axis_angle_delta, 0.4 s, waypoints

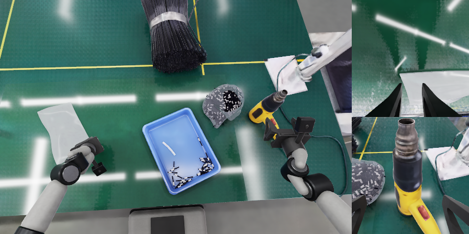R 519 -423 200, 91 -7 -40, -8 -100 0, 89. L 524 297 17, 43 28 -86, -45 89 6, 24. Camera 340 -22 852, 32 -6 -95, -8 -100 3

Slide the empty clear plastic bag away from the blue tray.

right position: 0.0 0.0 0.0; gripper: 9.0
left position: -3.4 2.1 -0.2; rotation: 0.58 0.24 -0.77 2.9; gripper: 2.4
